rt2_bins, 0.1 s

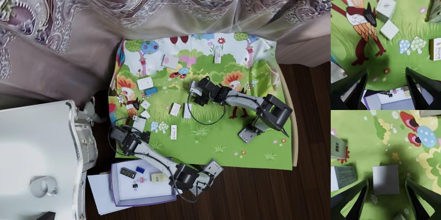R 356 -99 19, 43 21 -88, 42 -91 -1, 81. L 418 271 106, 14 -18 -97, -84 -55 -2, 80. Camera 335 159 1288, 6 -6 -100, -70 -71 0

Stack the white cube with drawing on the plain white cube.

0 128 128 128 128 128 128 44 135 119 130 127 127 125 45
